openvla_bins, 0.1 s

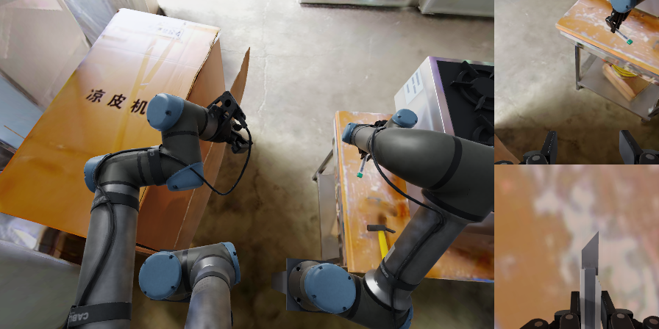R 545 -32 1159, -2 41 91, 92 37 -15, 20. L -9 -87 761, 53 6 85, 48 80 -35, 60. Camera 1052, 2 -41 -91

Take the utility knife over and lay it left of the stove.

128 128 129 128 128 128 1 128 128 128 128 128 128 176
